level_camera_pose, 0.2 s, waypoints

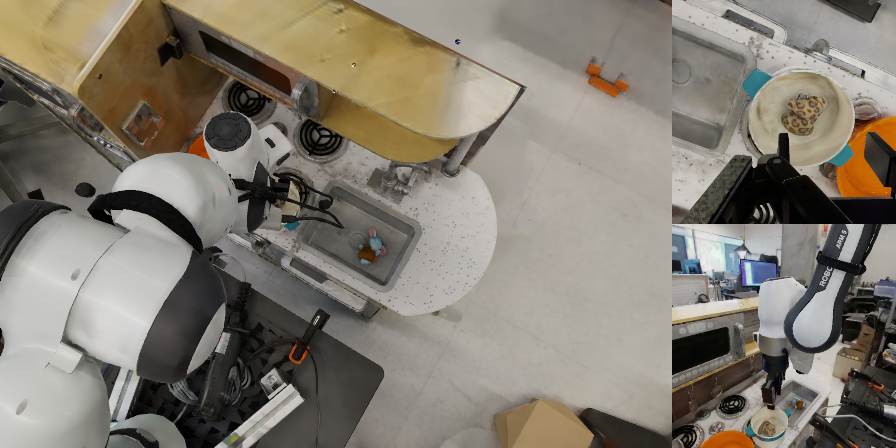R -156 1119 316, 0 100 -1, -99 0 11, 59. Camera 1300, 0 97 22, 100 0 0
R461780329500600499401500511059

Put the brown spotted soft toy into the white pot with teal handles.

R461780330500600499401500511060
